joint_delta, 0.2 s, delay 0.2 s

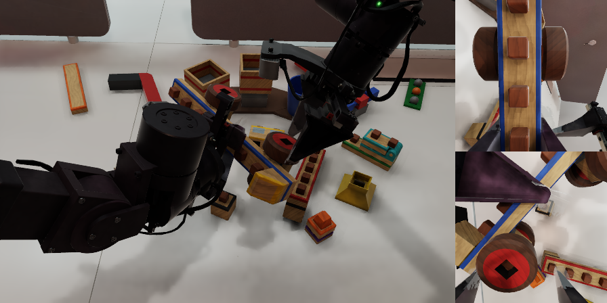R joints 29 106 102 -82 -29 -49, 276 -59 176, -22 45 -86, 94 -13 -31, 68. L joints -52 79 36 23 -22 -87, 296 22 152, 81 -46 -37, 24 -31 92, 31. Camera -74 40 533, 68 -2 -74, 0 -100 2

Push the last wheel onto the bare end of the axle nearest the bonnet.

R466466517507537635502 L543481495472574567469
